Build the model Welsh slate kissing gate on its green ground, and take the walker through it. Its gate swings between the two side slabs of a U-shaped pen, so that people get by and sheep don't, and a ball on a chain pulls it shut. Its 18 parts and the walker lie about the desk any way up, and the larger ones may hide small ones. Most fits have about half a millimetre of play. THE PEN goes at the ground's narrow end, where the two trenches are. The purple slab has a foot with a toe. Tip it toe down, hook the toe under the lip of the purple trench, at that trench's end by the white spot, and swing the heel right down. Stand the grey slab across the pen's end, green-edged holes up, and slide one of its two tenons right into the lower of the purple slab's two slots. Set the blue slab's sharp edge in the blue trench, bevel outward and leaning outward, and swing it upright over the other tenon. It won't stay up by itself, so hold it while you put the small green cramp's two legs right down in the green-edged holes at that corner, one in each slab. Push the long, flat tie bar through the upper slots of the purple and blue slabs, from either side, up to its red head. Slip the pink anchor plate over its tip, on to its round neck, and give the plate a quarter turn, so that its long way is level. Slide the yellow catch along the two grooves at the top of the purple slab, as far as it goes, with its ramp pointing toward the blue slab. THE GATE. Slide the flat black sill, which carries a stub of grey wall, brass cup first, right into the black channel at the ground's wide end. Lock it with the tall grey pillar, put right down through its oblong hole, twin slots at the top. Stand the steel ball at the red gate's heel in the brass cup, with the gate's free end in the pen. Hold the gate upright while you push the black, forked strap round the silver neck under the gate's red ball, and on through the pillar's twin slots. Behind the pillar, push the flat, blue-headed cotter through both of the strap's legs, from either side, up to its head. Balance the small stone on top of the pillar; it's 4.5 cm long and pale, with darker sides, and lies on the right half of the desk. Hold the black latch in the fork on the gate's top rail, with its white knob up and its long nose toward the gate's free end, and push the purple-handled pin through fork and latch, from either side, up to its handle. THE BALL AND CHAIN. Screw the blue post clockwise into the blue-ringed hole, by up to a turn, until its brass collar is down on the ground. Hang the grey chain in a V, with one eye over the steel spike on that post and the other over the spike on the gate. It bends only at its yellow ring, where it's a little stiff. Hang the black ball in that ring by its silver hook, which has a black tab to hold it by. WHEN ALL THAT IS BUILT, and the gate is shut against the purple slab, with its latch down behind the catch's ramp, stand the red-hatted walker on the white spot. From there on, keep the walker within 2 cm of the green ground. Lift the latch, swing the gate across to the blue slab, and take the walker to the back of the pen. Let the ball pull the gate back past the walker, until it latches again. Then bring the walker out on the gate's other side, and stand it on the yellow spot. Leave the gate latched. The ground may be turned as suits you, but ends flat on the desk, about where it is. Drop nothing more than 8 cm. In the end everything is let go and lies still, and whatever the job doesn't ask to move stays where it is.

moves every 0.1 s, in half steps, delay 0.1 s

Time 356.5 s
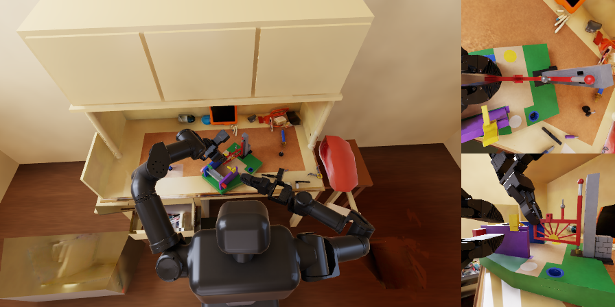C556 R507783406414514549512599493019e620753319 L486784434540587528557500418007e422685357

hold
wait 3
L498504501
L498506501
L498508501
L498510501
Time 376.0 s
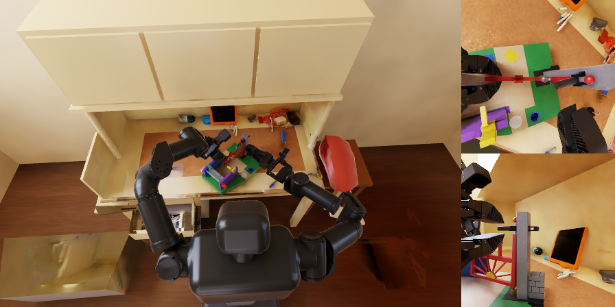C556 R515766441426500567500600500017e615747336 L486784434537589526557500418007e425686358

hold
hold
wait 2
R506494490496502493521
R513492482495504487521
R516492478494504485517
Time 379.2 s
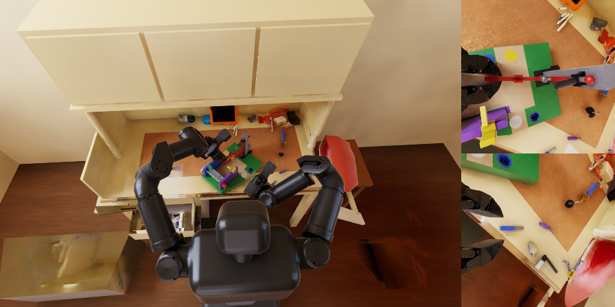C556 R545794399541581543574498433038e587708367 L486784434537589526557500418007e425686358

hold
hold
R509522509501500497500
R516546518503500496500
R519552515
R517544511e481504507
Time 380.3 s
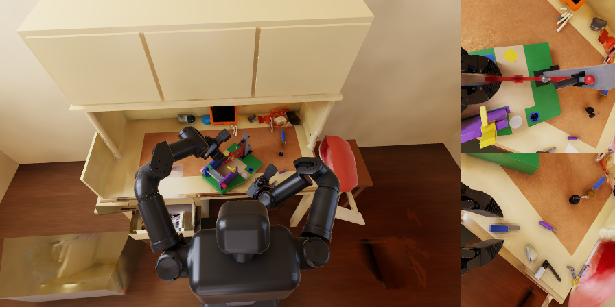C556 R550806404542579544574498432038e584711368 L486784434537589526557500418007e425686358

hold
R500502500500500500463
R500502500500500500463
R500502500500500500472
R500502500500500500491
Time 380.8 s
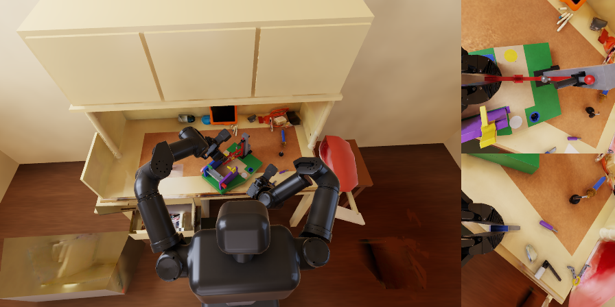C556 R550806404542579544574498432011e584711368 L486784434537589526557500418007e425686358

R500502500500500500491
R500500500500500500491
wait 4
R500484500
R499466498
R501452502
R497450504e494444497
R497454504e489442497
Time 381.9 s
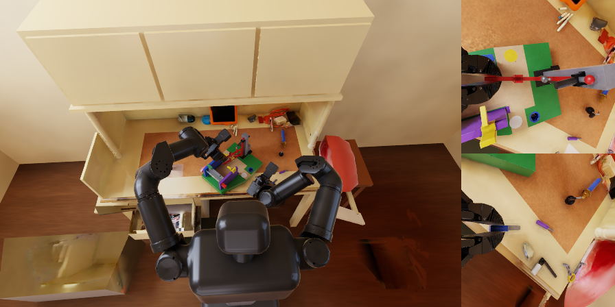C556 R550800403542580543574497432011e585707368 L486784434537589526557500418007e425686358

R497452506
R499472503
R499488503
R498496501
R500496500
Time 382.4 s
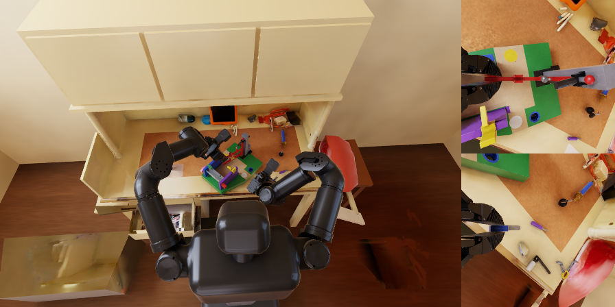C556 R550794404542579544574498433011e585699366 L486784434537589526557500418007e425686358

R500496500
R500496500
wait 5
R493478513502484499490
R487456523504468500490
R490450532504460500490
R493458533504458500490
R491460539504456500490
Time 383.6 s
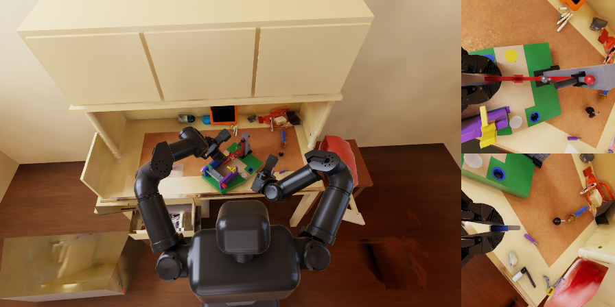C556 R547786409530578554587500451011e591691362 L486784434537589526557500418007e425686358

R492460540504454500490
R493462542504456500490
R496464540504458500490
R494468541504458500490
R497468542504460500490
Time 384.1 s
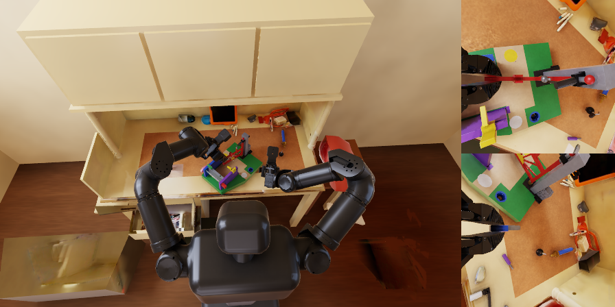C556 R542777418504577564600502492011e602681351 L486784434537589526557500418007e425686358

R496468545504460500490
R496468545506458499491
R496470545506460499491
R497474542504462500491
R494474541504462500491
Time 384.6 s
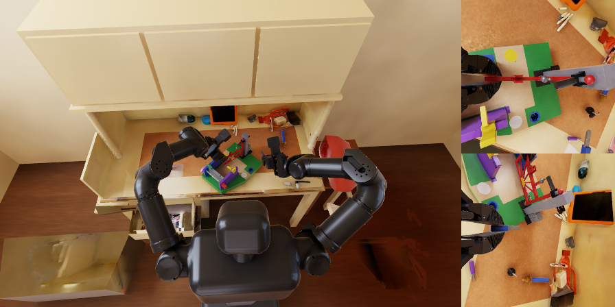C556 R539770428478574564595502531011e606676344 L486784434537589526557500418007e425686358

R494476541504462498491
R492478545504460498491
R490476550504458500491e489508517
R485486553504462498491e481516528
R479492554503466501491
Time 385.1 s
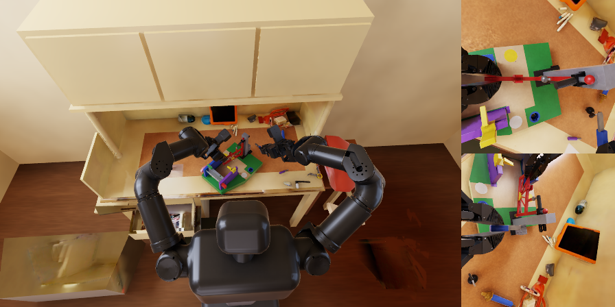C556 R535763438455571554577500564011e604675345 L486784434537589526557500418007e425686358

R475504542502480499491
R482514534
R484512513
R496506505
hold
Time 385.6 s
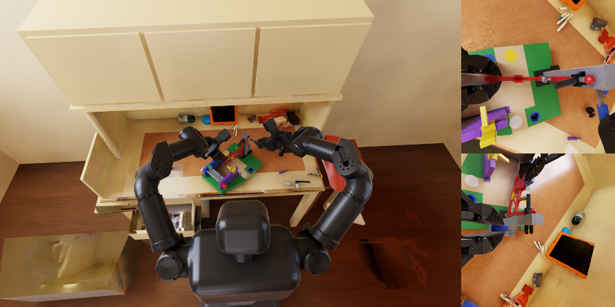C556 R530764446449571549569499573011e598678352 L486784434537589526557500418007e425686358

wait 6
R495500503
R491500505501502502491
R488500506
R490502507501502502491
R494500505
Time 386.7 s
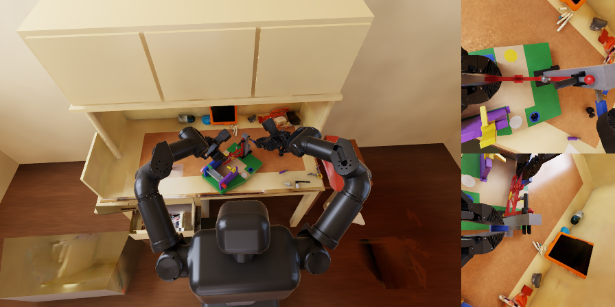C556 R529764447449570549569500572011e597678353 L486784434537589526557500418007e425686358

hold
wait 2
R497500504503500501491
R495500507504500503491
R492502506
R492502506
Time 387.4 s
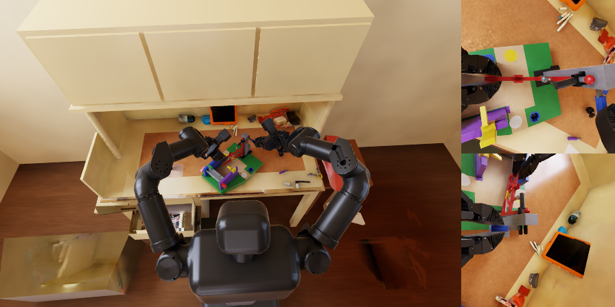C556 R527764448448569551570499572011e597679353 L486784434537589526557500418007e425686358

R496500505
hold
hold
hold
R496500505
R493500508
